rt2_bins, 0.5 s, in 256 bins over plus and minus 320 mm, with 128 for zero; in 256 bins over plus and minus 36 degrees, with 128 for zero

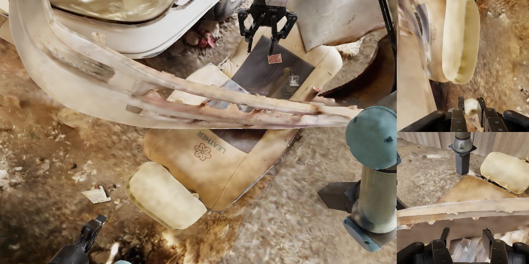R 602 -153 769, -45 36 -82, 63 78 0, 48. L 476 454 632, 35 -48 -80, -37 72 -59, 20. Camera 407 172 1433, 15 -10 -98, -57 -82 0

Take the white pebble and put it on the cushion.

0 111 175 129 156 160 120 114 118 75 140 92 112 152 255
